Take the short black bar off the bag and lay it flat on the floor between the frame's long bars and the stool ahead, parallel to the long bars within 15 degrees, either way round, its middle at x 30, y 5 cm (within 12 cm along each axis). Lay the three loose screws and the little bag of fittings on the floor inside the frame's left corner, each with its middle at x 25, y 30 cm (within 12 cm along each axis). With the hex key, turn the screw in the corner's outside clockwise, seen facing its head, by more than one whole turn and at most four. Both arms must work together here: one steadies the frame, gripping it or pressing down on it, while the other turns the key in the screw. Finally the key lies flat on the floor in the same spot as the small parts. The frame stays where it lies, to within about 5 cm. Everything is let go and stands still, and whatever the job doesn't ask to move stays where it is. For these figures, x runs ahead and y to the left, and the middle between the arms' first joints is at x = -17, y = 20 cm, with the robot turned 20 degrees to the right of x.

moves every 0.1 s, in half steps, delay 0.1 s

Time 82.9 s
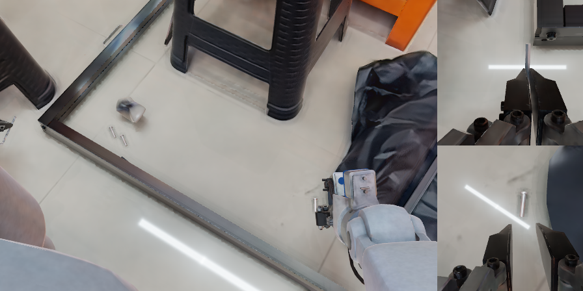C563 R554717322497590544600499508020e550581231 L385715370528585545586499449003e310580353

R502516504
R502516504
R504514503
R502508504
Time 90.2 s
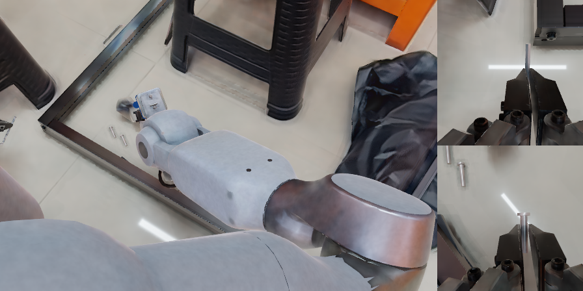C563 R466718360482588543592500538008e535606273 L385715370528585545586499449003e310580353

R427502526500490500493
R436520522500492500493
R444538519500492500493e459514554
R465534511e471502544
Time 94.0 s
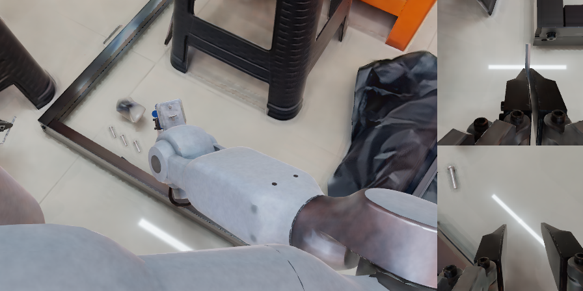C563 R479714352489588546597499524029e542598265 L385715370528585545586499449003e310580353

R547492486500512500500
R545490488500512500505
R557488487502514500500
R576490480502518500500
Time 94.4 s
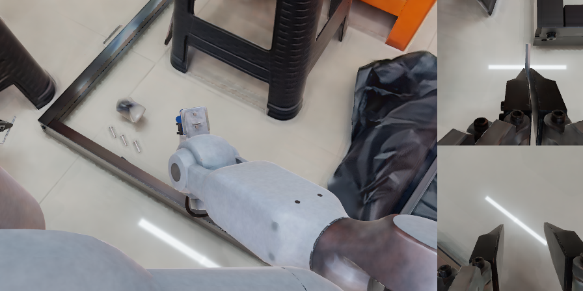C563 R490712348494588547599499514033e545595258 L385715370528585545586499449003e310580353

R547492488502512500500
R547492490502512500500
R556488485502514500500
R574490478500518500500
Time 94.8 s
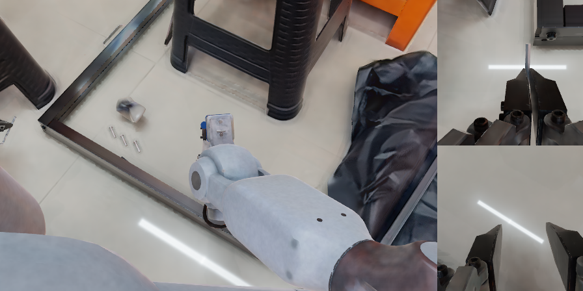C563 R500711346498588548600499506035e547593251 L385715370528585545586499449003e310580353

R545492488500512502500e502494466
R545490490502512500509e499496464
R556492483502516500509
R572492479500518500506
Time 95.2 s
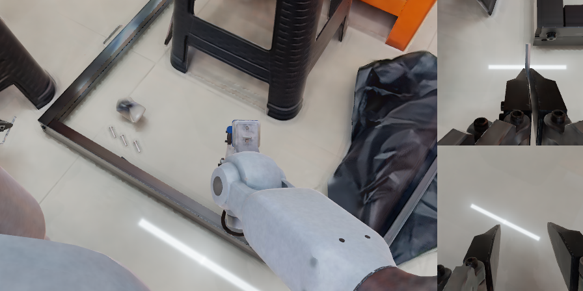C563 R513709342504587548600499494040e548590243 L385715370528585545586499449003e310580353

R549494488500512500500
R551492489502512500505
R560490484502516500505
R576492478500518500500
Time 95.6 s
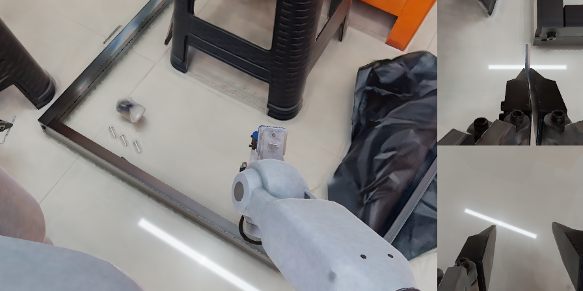C563 R524708338509587548599499484046e548587237 L385715370528585545586499449003e310580353

R549492490502510500500
R551494491502512500505e497500474
R559496486502516500505e494500472
R574498480500520500500
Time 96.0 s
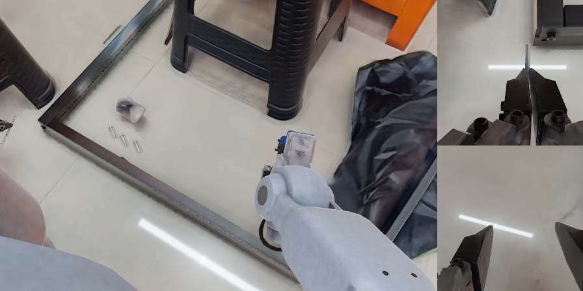C563 R535707335513587547597499475050e548585232 L385715370528585545586499449003e310580353

R574500482500518500500
R577500484502518500500
R579502484502518498500
R549502490502510498500
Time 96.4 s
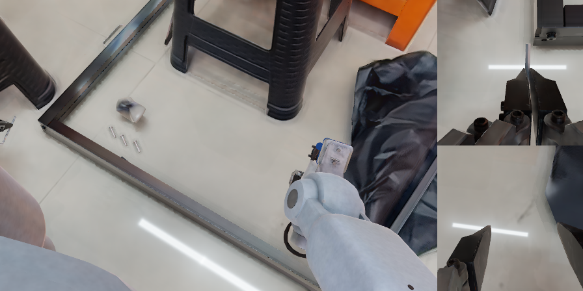C563 R550707331519587545593499462052e548584229 L385715370528585545586499449003e310580353

R545504490502508500500
R559508488504510499500
R581508484504512498500e494508485
R557508487502508498500e494510489
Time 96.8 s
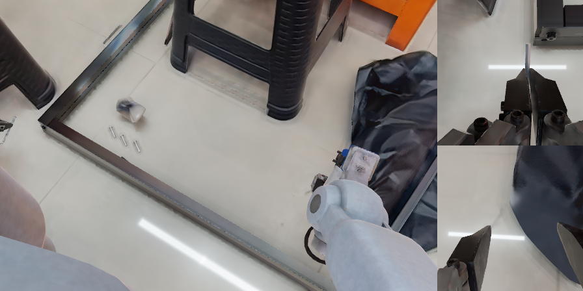C563 R559708329522586546590499457052e548583227 L385715370528585545586499449003e310580353

R557510489502510498500
R563516490504510498500
R575518488504512498500
R551512491502510498500
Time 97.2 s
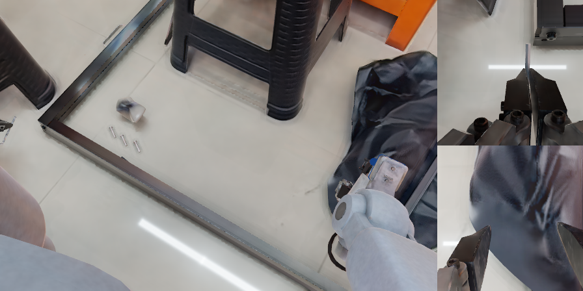C563 R573710326527585545587499450052e547585226 L385715370528585545586499449003e310580353

R552512493502510498500
R560516494504510499500
R571518489504512498500
R555514491502508498500
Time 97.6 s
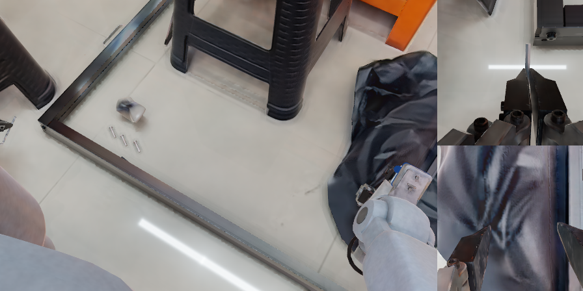C563 R584713325531584545583499444052e547587228 L385715370528585545586499449003e310580353

R542512495502506500500
R538510495502506500500e494518503
R537510493502506498500e492518501
R530510496502506498500
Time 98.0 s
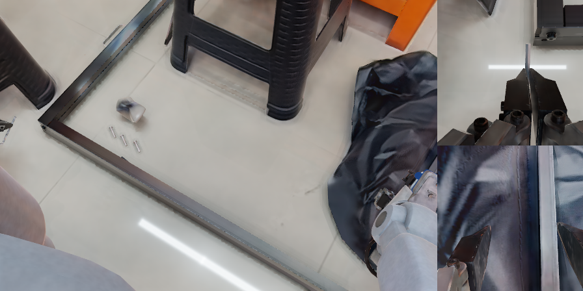C563 R592715324534583544581499441052e546589229 L385715370528585545586499449003e310580353

R522508499
R518504500502504500500
R516504498
R514504500
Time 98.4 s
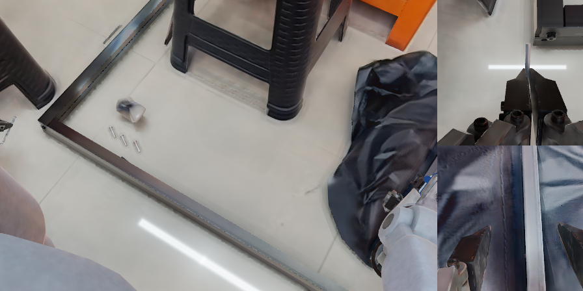C563 R597717323536582544579499438052e546591230 L385715370528585545586499449003e310580353

R514504500502502500500
R516504500
R510502501
hold
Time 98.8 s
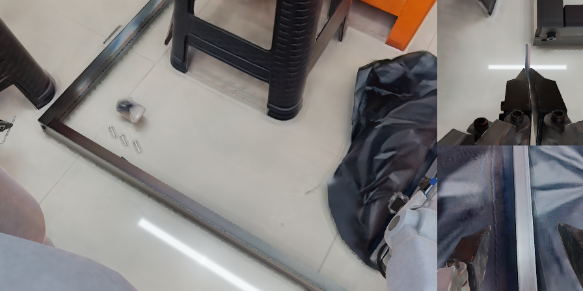C563 R600718322537582544578499437052e546592231 L385715370528585545586499449003e310580353

hold
hold
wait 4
R512524513500502500490
R523550525500502500490
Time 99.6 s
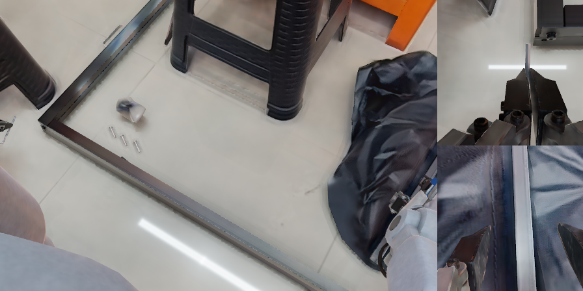C563 R600718322537582544578499437052e546592232 L385715370528585545586499449003e310580353

R528558527500500500493
R535558518
R538560515
R530550514
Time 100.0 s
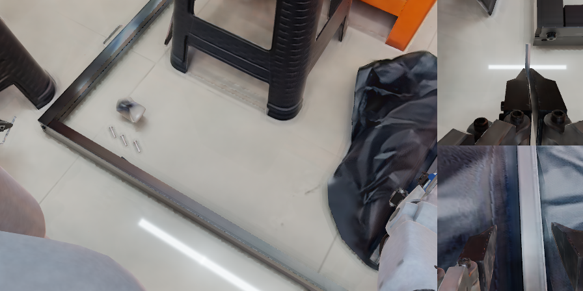C563 R604729330536582545578501437043e542601245 L385715370528585545586499449003e310580353

R522530501
R519516493
R509510495498502498460
R502504498498500500460
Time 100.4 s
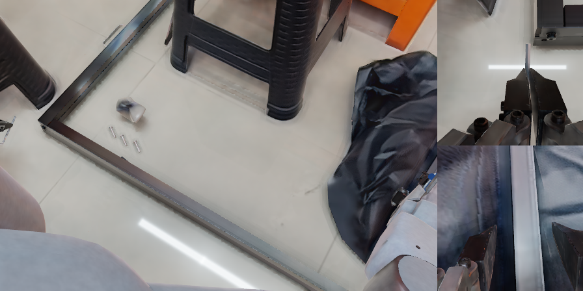C563 R608735332537582544577500437038e538607253 L385715370528585545586499449003e310580353

R501502496500500500468
R501502496500500500481
R502502498500500500481
R502502498500500500481
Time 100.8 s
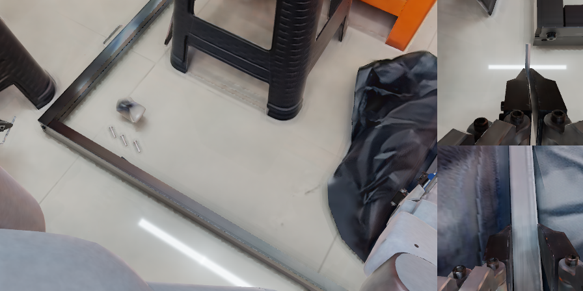C563 R608735332536582544577500437020e539607253 L385715370528585545586499449003e310580353

R499472496
R499444496
R493412493
R479398493
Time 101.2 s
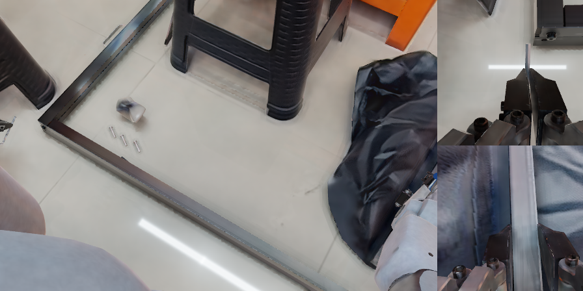C563 R608728329537582543577499436020e542602247 L385715370528585545586499449003e310580353

R470392488e522438402
R466390488e510442406
R468388488
R465390482
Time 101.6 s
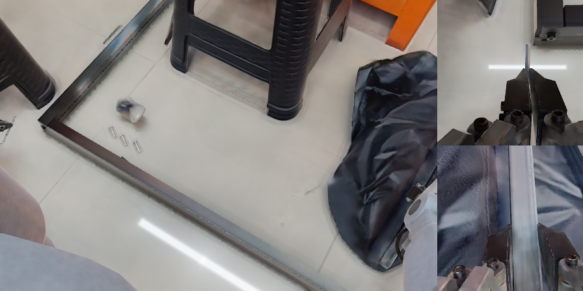C563 R604708324537582543577499436020e546590230 L385715370528585545586499449003e310580353

R479430495
R491472507
R495496507
hold
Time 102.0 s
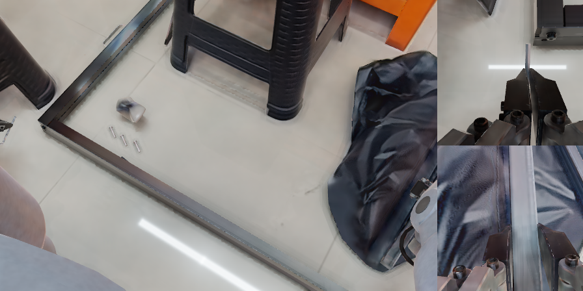C563 R601697323536582544577500437020e546582221 L385715370528585545586499449003e310580353

hold
hold
hold
R493498491500484498490
R482496482500468498490
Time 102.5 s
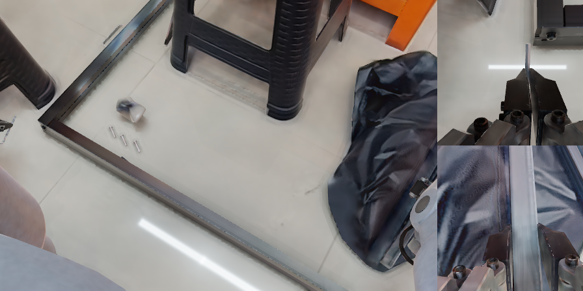C563 R600697323535582545579500439020e546582221 L385715370528585545586499449003e310580353

R480498472498464500490
R483496474498462500490
R485496476500462500490
R485496474500464500490
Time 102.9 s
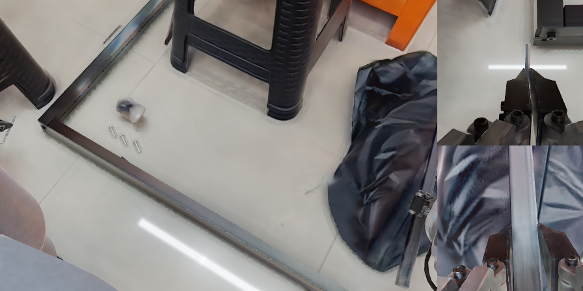C563 R596696319522582553593500462020e546578217 L385715370528585545586499449003e310580353

R484498472500464500490
R485496474500464498490
R485496474498464498490
R483496476500464500490
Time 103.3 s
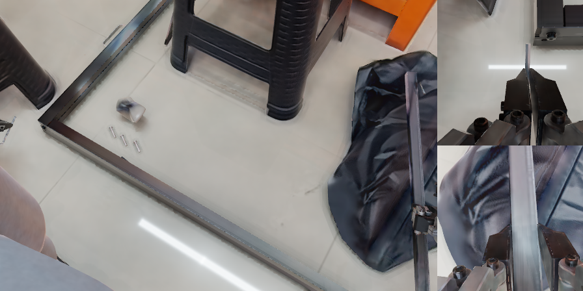C563 R591695315507582557599500489020e546576216 L385715370528585545586499449003e310580353

R483498478500464500490
R483500478498462500490
R480500486500462500490
R483500492500464498490
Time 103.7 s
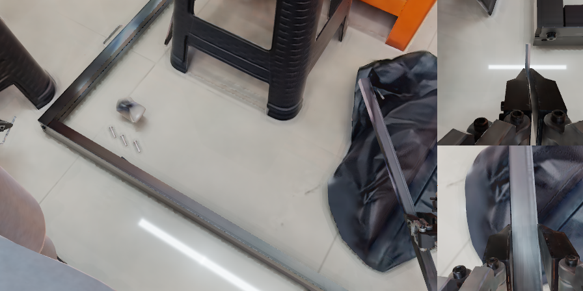C563 R587694311492582557599500513020e547575217 L385715370528585545586499449003e310580353

R479504491500464500490
R477502497500462500490e503522526
R470506500498468498490e501520520
R461506509500474500490
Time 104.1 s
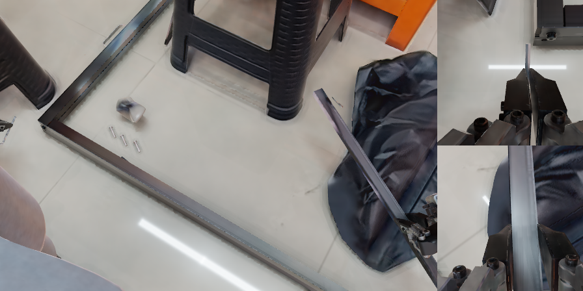C563 R582695310476582552591499542020e548578222 L385715370528585545586499449003e310580353

R443512524500478502490
R438518534500484502490
R446514533500488500490
R448516535500490500490
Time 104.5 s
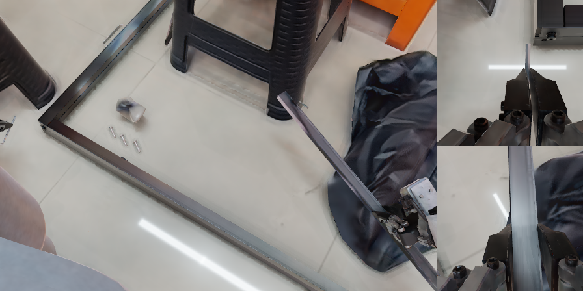C563 R572697315469582548584499554020e548580225 L385715370528585545586499449003e310580353

R447518541500490500490
R440520550500488502490
R460512531500492502490
R464512531500494500490
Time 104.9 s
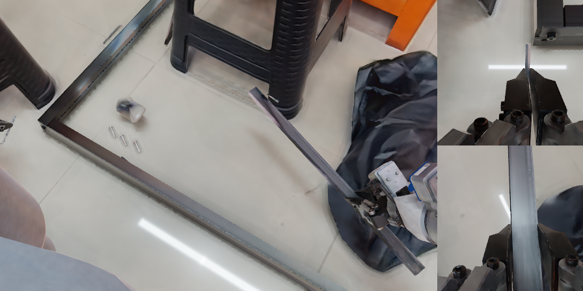C563 R562700323466582546580499560020e549583229 L385715370528585545586499449003e310580353

R458518536500492498490
R438518550500488502490
R460512533500492502490
R466514531500492500490e494522519
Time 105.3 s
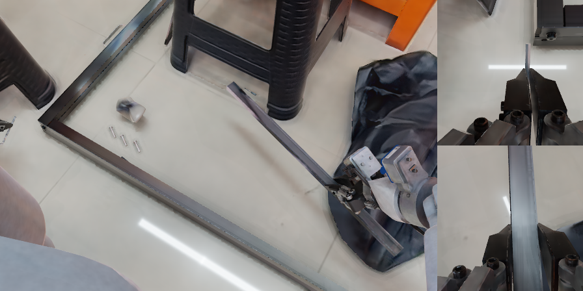C563 R553703330463582545577499564020e549586234 L385715370528585545586499449003e310580353

R458518536498492498490
R438518550500490502490
R458512534500492502490
R463514529500492500490
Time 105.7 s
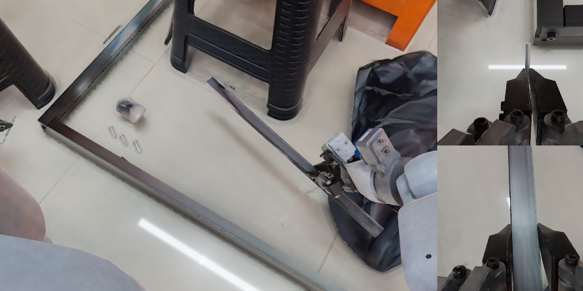C563 R546705337461582542573499568020e548589239 L385715370528585545586499449003e310580353

R460520533498492498490
R444520548500490500490
R462512533500492500490
R467514528500494500490
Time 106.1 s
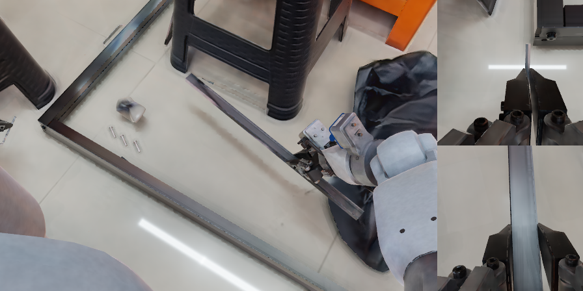C563 R536708346459582540569499573020e547593247 L385715370528585545586499449003e310580353

R460518535500492500490
R444520548500488500490
R461516529498492500490
R467516528498494500490
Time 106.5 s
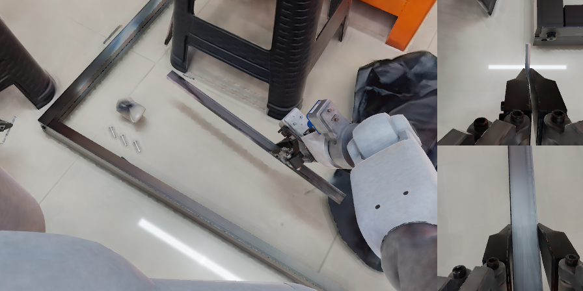C563 R528711353456582538564499577020e544597255 L385715370528585545586499449003e310580353

R462522535498492500490
R447522543500488500490e474532550
R453534538500490500490e468536549
R460548533500494502490
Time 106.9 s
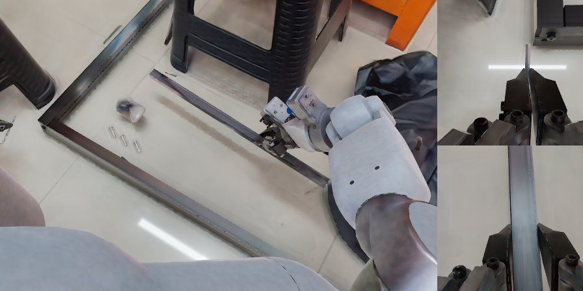C563 R521714360455582535559499580020e542600262 L385715370528585545586499449003e310580353

R465548525
R485558508
R498572498
R501582494
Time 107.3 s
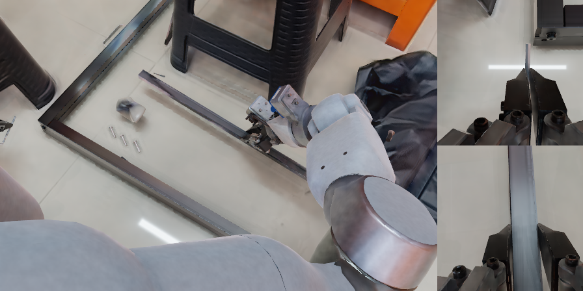C563 R514725366453581534557499582020e534607272 L385715370528585545586499449003e310580353

R503554494
R505532491
R505522493
R495516495
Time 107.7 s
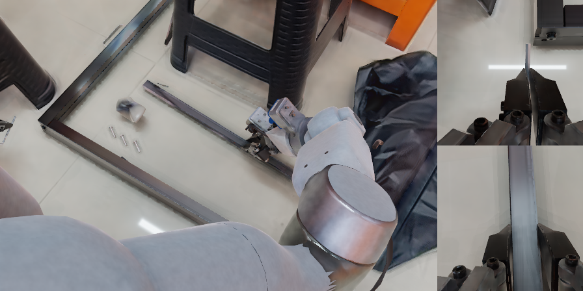C563 R515734366453582534558499582020e528612278 L385715370528585545586499449003e310580353

R497508494
R499504496498498500521
R498502496498498500521
R496502499500498500519
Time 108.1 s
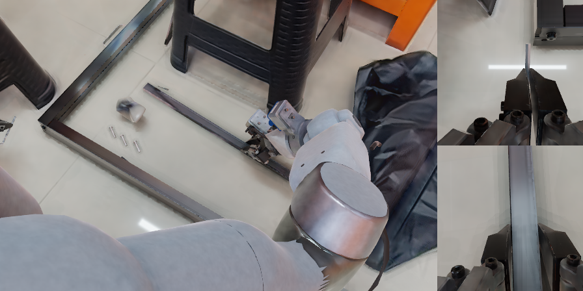C563 R514735366453582534557499582028e526613279 L385715370528585545586499449003e310580353

R498502496500498500506
R499504496
R499504496
hold
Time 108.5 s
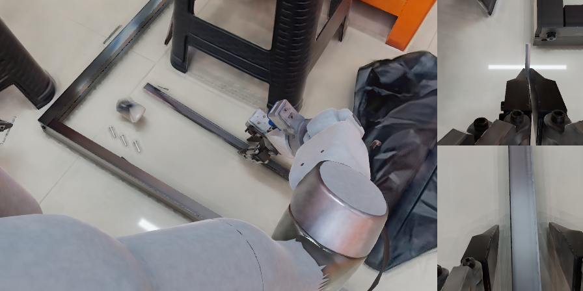C563 R514735366453582533557499582040e526613279 L385715370528585545586499449003e310580353

hold
R511462491
R526426481
R538402483
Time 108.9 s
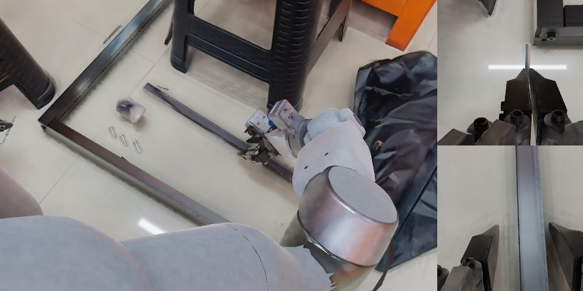C563 R514734364452582533557500582040e528612277 L385715370528585545586499449003e310580353

R527396488
R510434497
R502474504
R494496503
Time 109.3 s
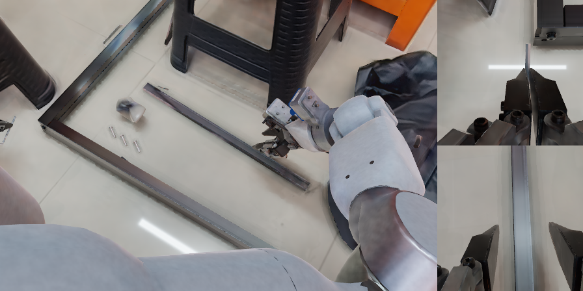C563 R521717361453582533557499582040e540602266 L385715370528585545586499449003e310580353

hold
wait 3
R471498494502500504500
R442496485505500509500
R423498480507498511500
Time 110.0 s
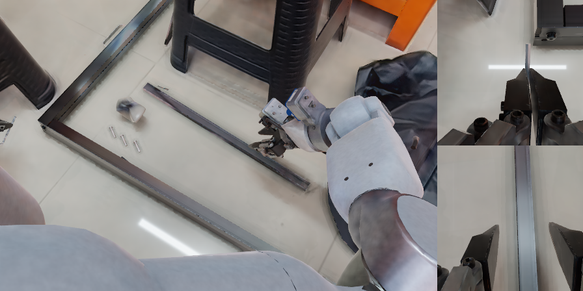C563 R518716360451580534557499582040e540603264 L385715370528585545586499449003e310580353

R423498480507498511506
R423496482508498513506
R423496482508498513500
R425496481507498511500
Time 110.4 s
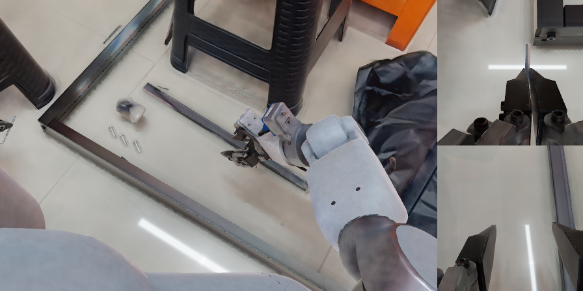C563 R503716356445574537556500583045e539605258 L385715370528585545586499449003e310580353

R425496481507498511500
R425494481508498513500
R425496479508498513505
R425496479507498511505e484524472
